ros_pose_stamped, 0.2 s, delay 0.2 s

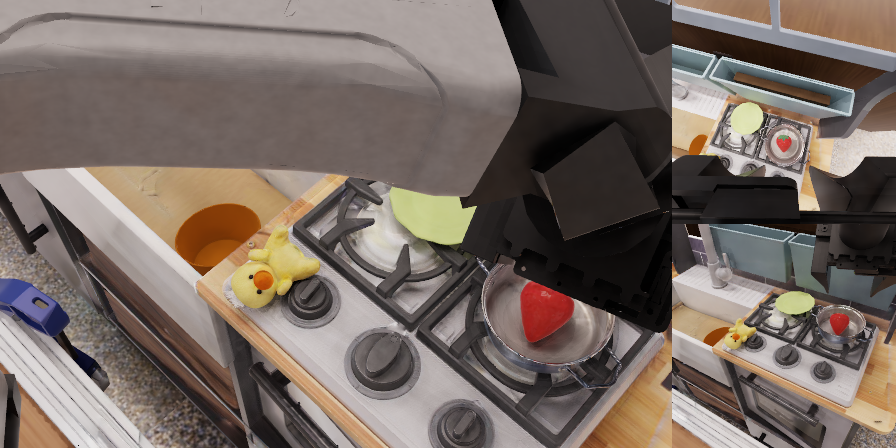R 343 -199 147, 56 14 -82, 28 -96 3, 66. Camera 56 -281 598, 40 39 -83, 70 -71 0
pose: {position: {x: 0.3433, y: -0.1990, z: 0.1466}, orientation: {x: -0.942, y: -0.139, z: -0.303, w: 0.031}}
gripper: {position: 0.0664}

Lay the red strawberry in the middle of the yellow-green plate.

pose: {position: {x: 0.3465, y: -0.1923, z: 0.1300}, orientation: {x: -0.945, y: -0.126, z: -0.298, w: 0.045}}
gripper: {position: 0.0658}
